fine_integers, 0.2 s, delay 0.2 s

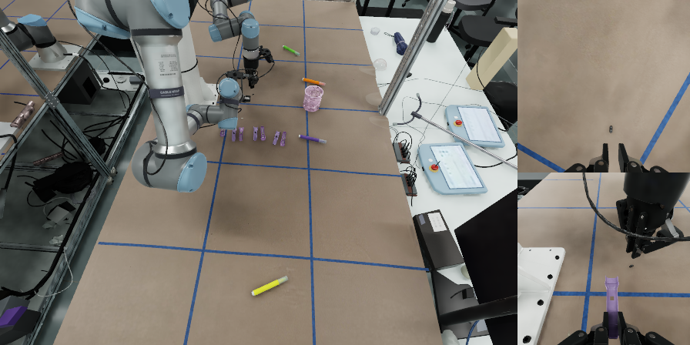R 252 -76 83, 1 64 -76, 100 -2 -1, 16. L 305 67 67, 0 0 -100, 45 -89 0, 17. Camera 419 -1125 1005, -3 56 -83, 100 7 1
25225,-7563,8281,-18348,-17959,-6641,1553,30491,6695,6651,-30519,-7333,-39,1679

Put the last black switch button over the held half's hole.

25230,-7542,8252,-18355,-17958,-6629,3,31149,7036,2433,-30523,-7323,-43,1662
